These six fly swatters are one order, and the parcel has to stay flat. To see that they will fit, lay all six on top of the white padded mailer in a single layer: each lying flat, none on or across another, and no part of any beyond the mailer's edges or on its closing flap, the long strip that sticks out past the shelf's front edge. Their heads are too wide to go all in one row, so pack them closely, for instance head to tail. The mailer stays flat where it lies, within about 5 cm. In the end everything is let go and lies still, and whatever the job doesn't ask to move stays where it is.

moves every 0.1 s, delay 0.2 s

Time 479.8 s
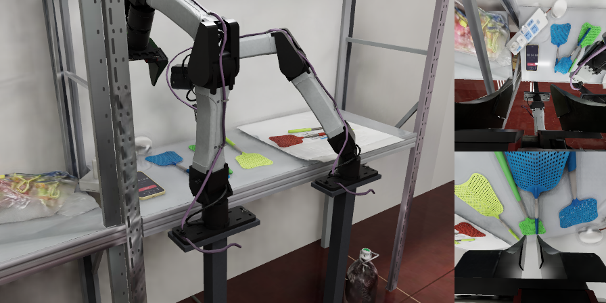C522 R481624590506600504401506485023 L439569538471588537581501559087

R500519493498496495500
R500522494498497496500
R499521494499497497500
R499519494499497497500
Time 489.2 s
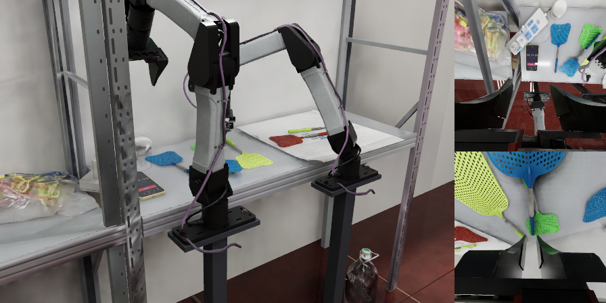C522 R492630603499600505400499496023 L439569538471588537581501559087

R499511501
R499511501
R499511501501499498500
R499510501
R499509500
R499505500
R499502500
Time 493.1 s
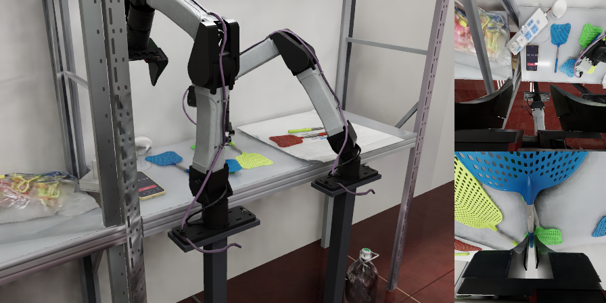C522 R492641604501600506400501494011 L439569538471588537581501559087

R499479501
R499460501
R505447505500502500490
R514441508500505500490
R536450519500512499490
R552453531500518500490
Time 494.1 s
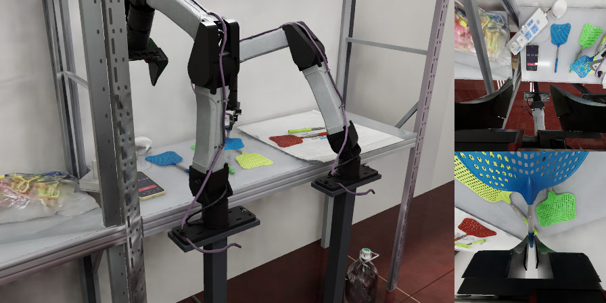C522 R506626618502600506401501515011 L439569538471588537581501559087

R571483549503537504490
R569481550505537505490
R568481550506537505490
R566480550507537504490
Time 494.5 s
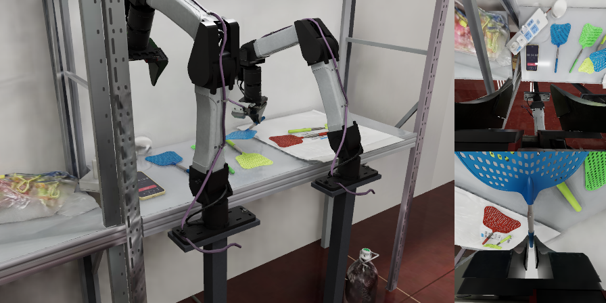C522 R530626635505600504414502550011 L439569538471588537581501559087

R565481553508537504490
R563482556508537503490
R561495551505534502490
R559504545502531501490
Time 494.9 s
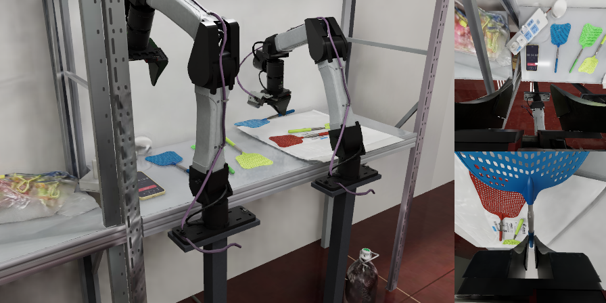C522 R551622652504599509438495578011 L439569538471588537581501559087

R546512530501523500490
R534515521501517500490
R519518510501511500490
R506519508503506501490
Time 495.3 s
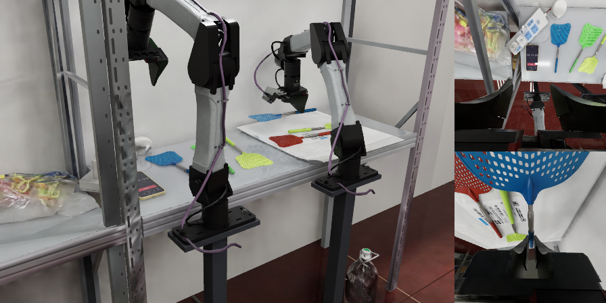C522 R569628664507599508461496592011 L439569538471588537581501559087

R502521506503505502490
R503524504502504501490
R502519505503504501490
R502514505503504501490
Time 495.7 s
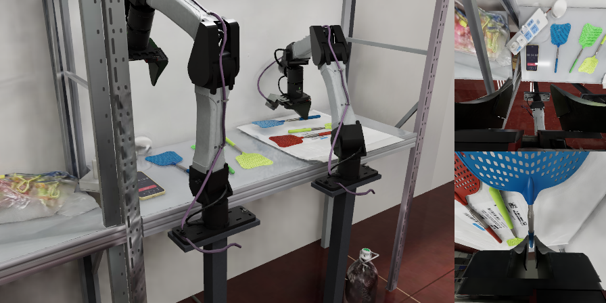C522 R570635665507599508463496593011 L439569538471588537581501559087

R503506504503504501490
R503501504503503501490
R503500502502503501490
R503499501501503501490
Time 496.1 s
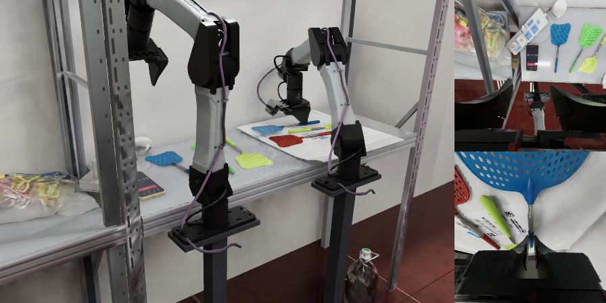C522 R569639666507599509463494593011 L439569538471588537581501559087

R503499501501503501490
R504498501501503501490
R504498501501503501490
R503498501501503501490
R503499501501503501490
R503498501501503501490
R503498501501503501490
R503498501501503501490
R503498501501503501490
R502499500500502500514
R499500500500500500513
R498500500500499500511
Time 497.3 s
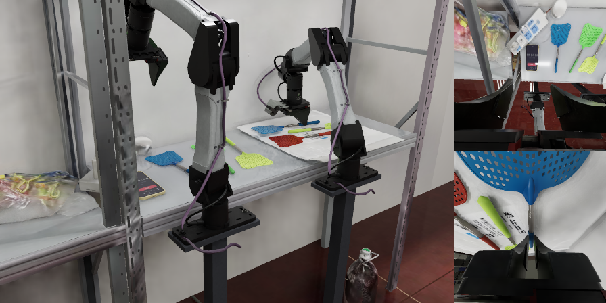C522 R569639666507599509463494593012 L439569538471588537581501559087

hold
hold
hold
R500482500
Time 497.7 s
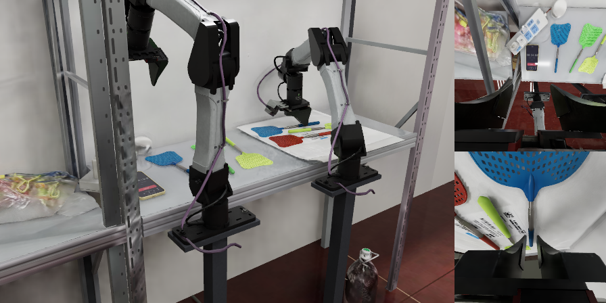C522 R569639666507599509463494593024 L439569538471588537581501559087

R500465500
R494453494500502500500
R489446488499503500500
R473455467497509501500
R459459451496513502500
R446466436496520503500
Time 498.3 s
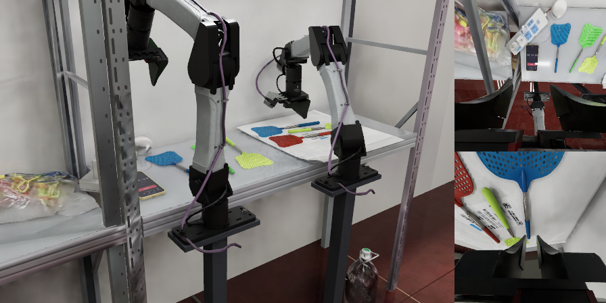C522 R566630666507599509465494594024 L439569538471588537581501559087

R439471428497526504500
R439477423496531505500
R440482422495534505500
R440484423495536507500
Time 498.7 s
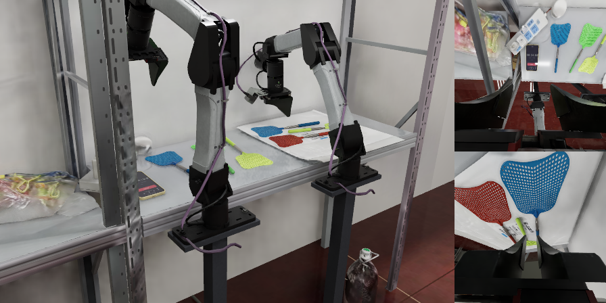C522 R545625649507600505480497598024 L439569538471588537581501559087

R440484422495537508500
R439483421495537509500
R438482422495537509500
R437481423496537509500
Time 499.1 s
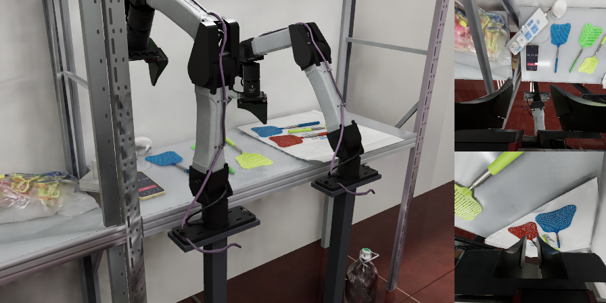C522 R524626628504600501508499600024 L439569538471588537581501559087

R435480426496537510500
R432480429497537511500
R430483431497537511500
R430489432497536510500
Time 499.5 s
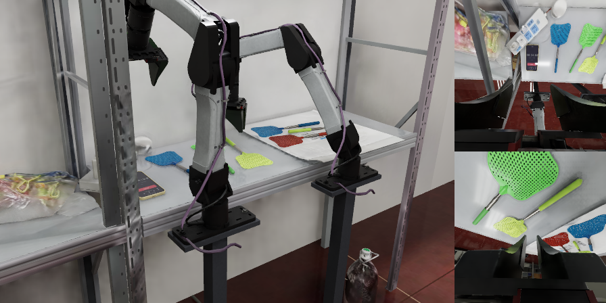C522 R503624605497600500536501593024 L439569538471588537581501559087

R428496432497536509500
R432502437497533507500
R434504443498531507500
R449508458498526505500
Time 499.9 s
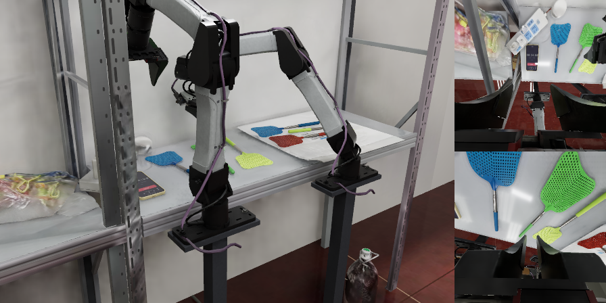C522 R481623583488599501560506580024 L439569538471588537581501559087

R465512471499521503500
R482515487499515500500
R488516497500510501500
R489515503501506502500
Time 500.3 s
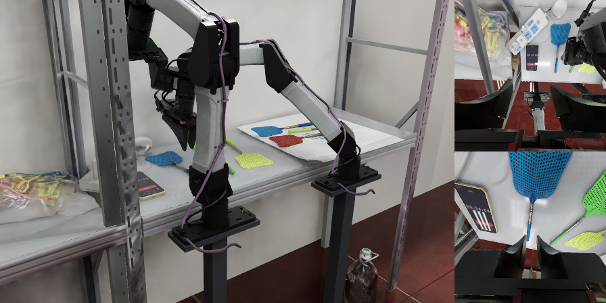C522 R468628570486599501573510568024 L439569538471588537581501559087

R489515504501504503500
R492516504501503502500
R495516503
R496511503
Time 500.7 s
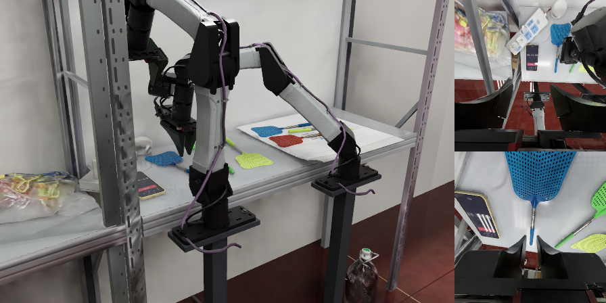C522 R466631570485599502575510565024 L439569538471588537581501559087

R496506503
R497504503
R498504502
R498504502
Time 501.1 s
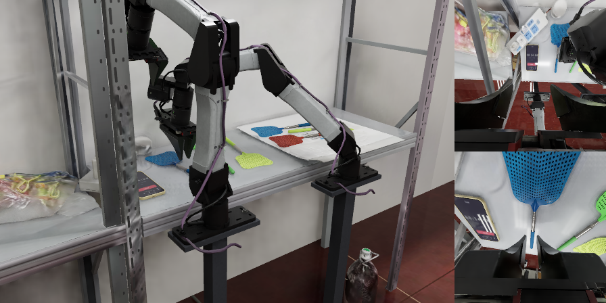C522 R465633570485599502576510565024 L439569538471588537581501559087

R499504503
R499504503
R499504503
R499504502
R499504502
R499504502
R500504502
R500503502
R500502501
hold
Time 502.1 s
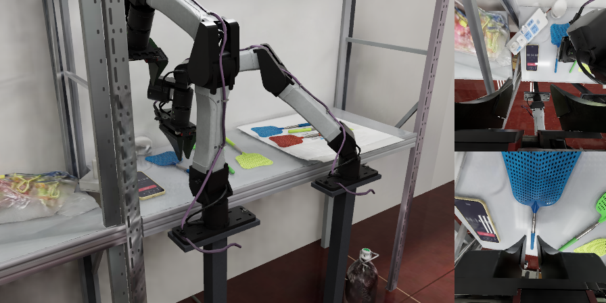C522 R465634570484599503576510564024 L439569538471588537581501559087

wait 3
R499503503
R499506505500501500500
R499513505
R499520504
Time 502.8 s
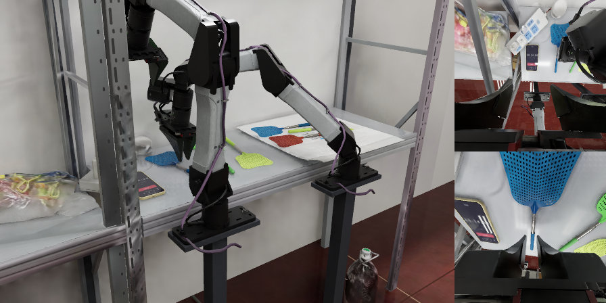C522 R465635570485599503576510564024 L439569538471588537581501559087

R500521503
R499519503
R498511503
R497504503
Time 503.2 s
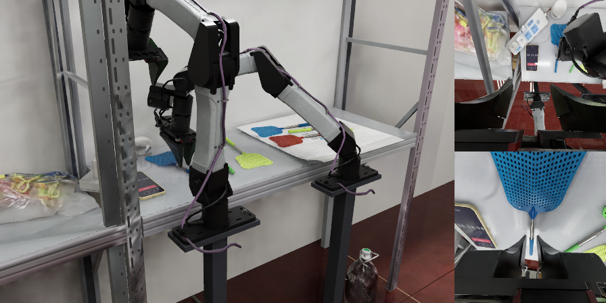C522 R465641571486599503577509563024 L439569538471588537581501559087

R498500503
R500500502
R501500502
R501500502
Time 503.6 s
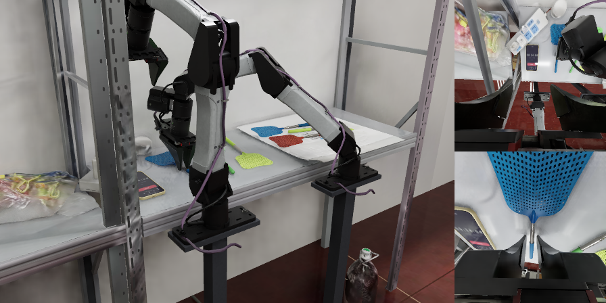C522 R464642571485599503577510563024 L439569538471588537581501559087

R501500502
R501500502
R501500502
R501500502
R501500502
R501500502
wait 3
R501500501500500500476
R500499501500500500476
R500499500500500500489
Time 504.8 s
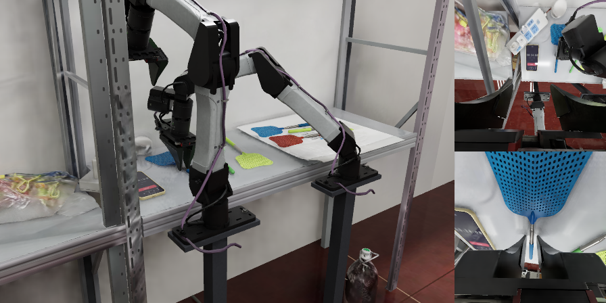C522 R465642571485599503577510563011 L439569538471588537581501559087

R500498500500500500492
R500498500500500500492
R500498500500500500492
R500478500
R500457500
R505443504500502501492
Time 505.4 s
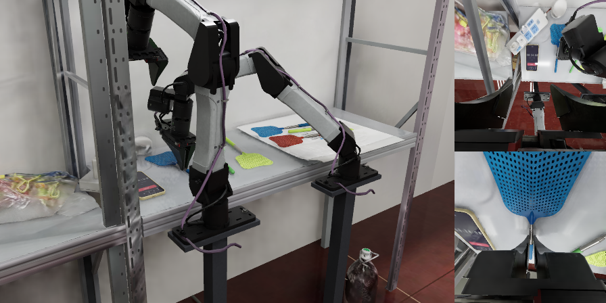C522 R465642571485599503577510563008 L439569538471588537581501559087

R514440508500504501492
R539454518499511498492
R554453528499517499492
R564453539500525504492
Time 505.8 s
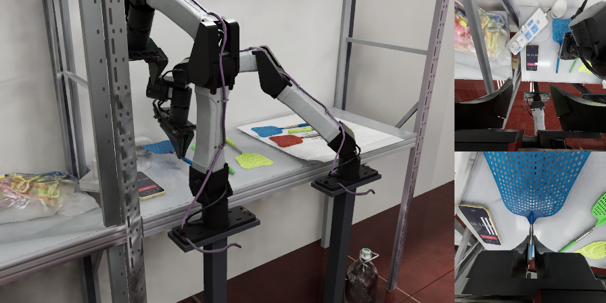C522 R466634574486599503579509560008 L439569538471588537581501559087

R562457547502530509492
R557467552503533511492
R552475554504534511492
R549480557504534511492
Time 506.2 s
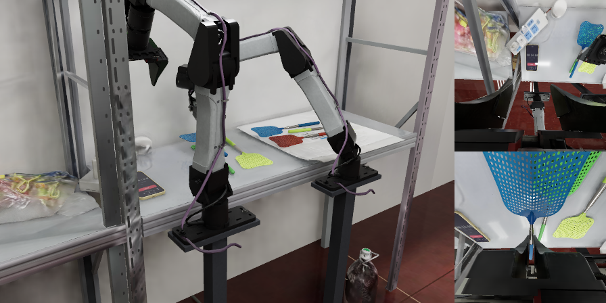C522 R492626588492600504594506534008 L439569538471588537581501559087

R549481558505533510492
R549479560506533510492
R549479561506533510492
R549479563507533509492
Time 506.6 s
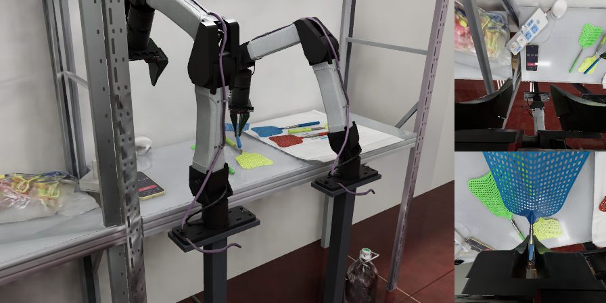C522 R512626606491599508600509496008 L439569538471588537581501559087

R549480564507533508492
R547481566507532507492
R547481567507532506492
R545482572508532506492
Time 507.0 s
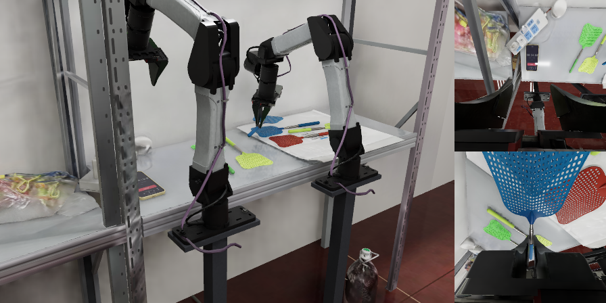C522 R531626627492599514590513459008 L439569538471588537581501559087

R542484577508532505492
R542490579506532503492
R542491579505532503492
R539494576505529502492
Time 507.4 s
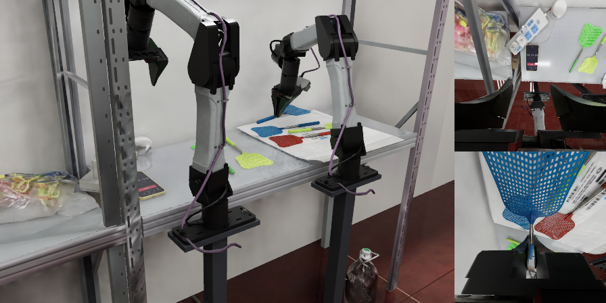C522 R548624650495597522569519430008 L439569538471588537581501559087

R538498568503527502492
R528507549501520501492
R518514534500515500492
R508518515499508500492
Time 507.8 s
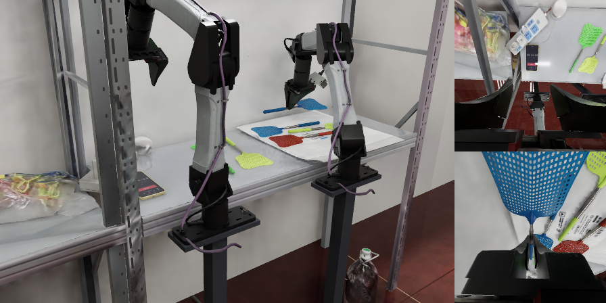C522 R561626676501596529545525414008 L439569538471588537581501559087

R501517508500504500492
R497515506
R497518506
R497516506
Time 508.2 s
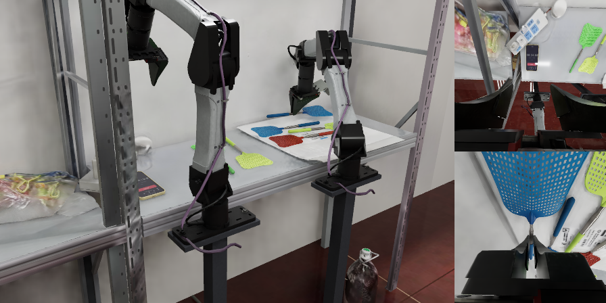C522 R564633679503597525538522410008 L439569538471588537581501559087

R497512507
R497505506
R497500506
R497499505
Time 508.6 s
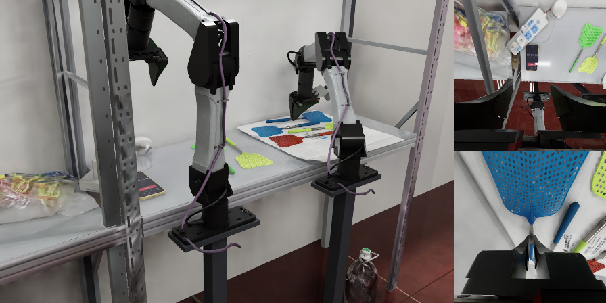C522 R564638679503597525538522410008 L439569538471588537581501559087

R498498504
R498499503
R498499503
R497499502
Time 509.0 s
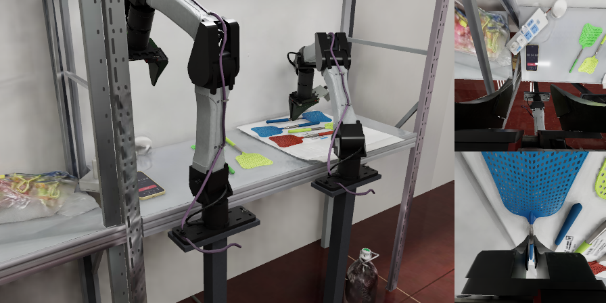C522 R564639679503597525538522410008 L439569538471588537581501559087

R497499502
R498499502
R498498503
R498498502
R497498502
R497498502
R499499501501500500516
R500500500500500500516
R500500500500500500514
hold
R498499500
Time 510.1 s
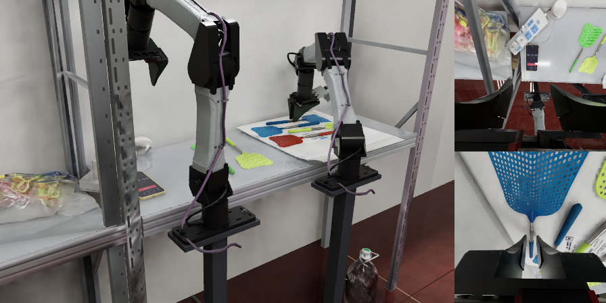C522 R564639679503597525538522410023 L439569538471588537581501559087

R497499500
R498499500
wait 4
R499482500
R499465500
R495453496500498500500
R491450488500495500500
R478462465496488500500
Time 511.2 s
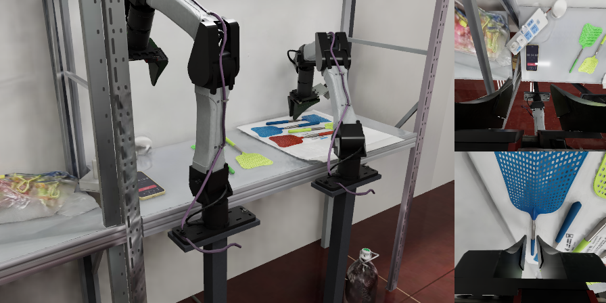C522 R564632681503596528538525411023 L439569538471588537581501559087

R465465449495481500500
R451465435496471500500
R444465428497465502500
R442471426497461502500
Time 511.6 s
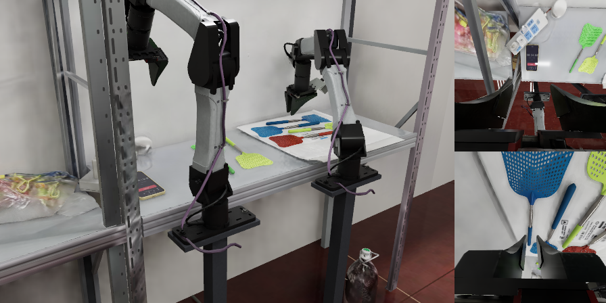C522 R557629670502598521549517414023 L439569538471588537581501559087

R443477426496460502500
R444480427496460502500
R445481426495459501500
R446480424495459501500
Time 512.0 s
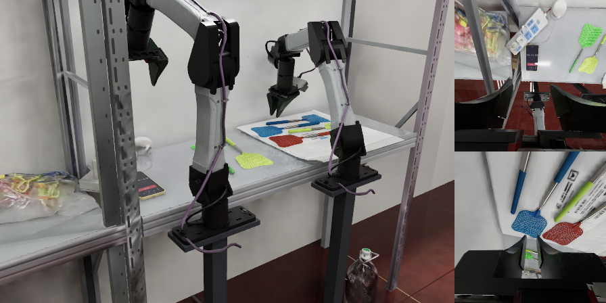C522 R538627649497599515577511438023 L439569538471588537581501559087

R448479423495459500500
R451480421495460499500
R453480421494460498500
R455481421494461497500
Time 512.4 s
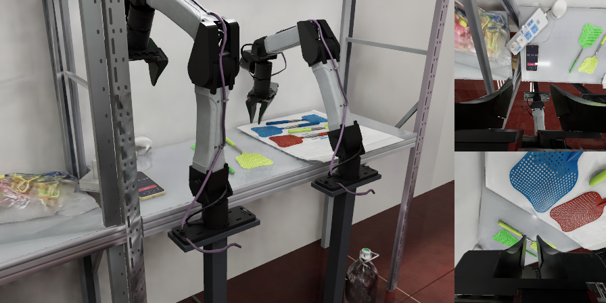C522 R519626628496600508596506474023 L439569538471588537581501559087

R455481423495462497500
R456486431495465497500
R460497435495469495500
R474510450494477494500
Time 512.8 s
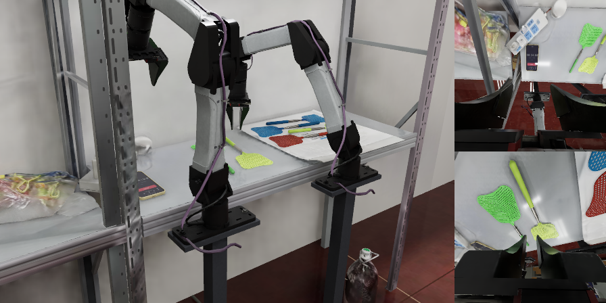C522 R501622605495600505599504513023 L439569538471588537581501559087

R485515462495483494500
R496515478496490496500
R499513489497494498500
R499514494497496500500
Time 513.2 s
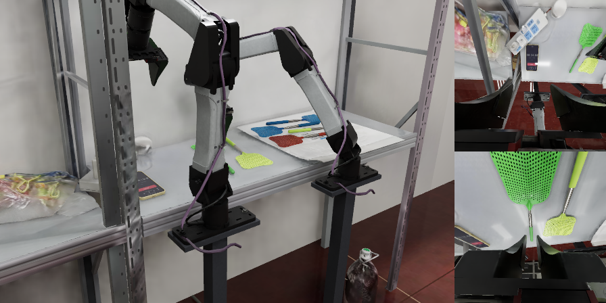C522 R492628591501600501594499533023 L439569538471588537581501559087

R500519496497497500500
R500518496497497500500
R499514496497498500500
R498507496498498501500
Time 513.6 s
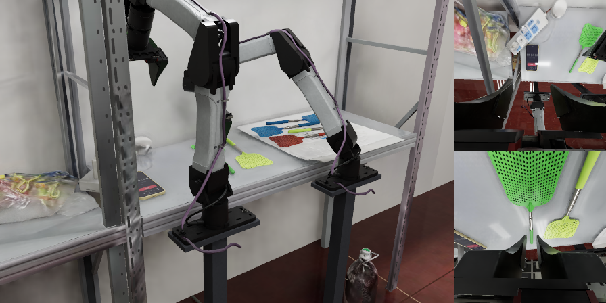C522 R493633591502600501594498534023 L439569538471588537581501559087

R499503496498498501500
R501502496497498501500
R501501496497498500500
R502501495497498500500
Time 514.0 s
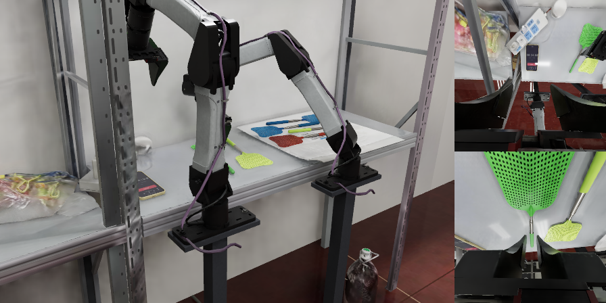C522 R492634591501600501594499534023 L439569538471588537581501559087

R501500494497497500500
R501500495497497500500
R502500495497498500500
R502500495497498500500
R502500495497498500500
R501500495497497500500
R501500495497497500500
R502500495498498500500
R502510496
R503519496498498500500
